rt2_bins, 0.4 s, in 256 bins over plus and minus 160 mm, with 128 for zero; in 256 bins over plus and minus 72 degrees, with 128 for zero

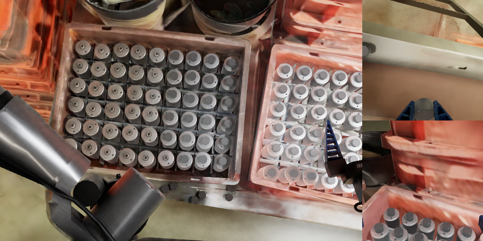R 339 -318 229, 93 25 -27, 27 -96 2, 101. L 192 99 121, 11 8 -99, -20 98 6, 15. Camera 180 -12 1020, 17 1 -98, 7 -100 0

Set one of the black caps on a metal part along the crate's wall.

0 128 128 128 128 128 128 0 146 146 153 128 129 142 255
